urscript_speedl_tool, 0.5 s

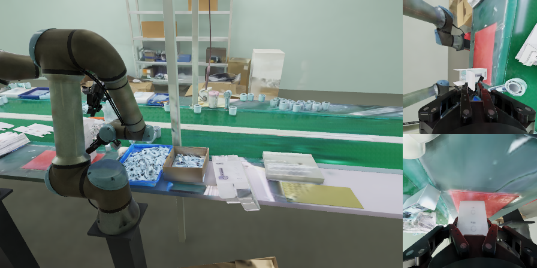R -596 617 973, -81 59 4, -5 0 -100, 69. L -603 467 1111, -4 60 -80, 3 80 59, 28. Camera 678, 0 47 88, 100 0 0

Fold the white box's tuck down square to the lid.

speedl(in_tool([0.000, 0.000, 0.000, 0.00, 0.00, 0.00]), a=5) # right
rq_move(115) # right
speedl(in_tool([0.000, 0.007, 0.055, 0.01, 0.00, 0.00]), a=5) # left
rq_move(179) # left
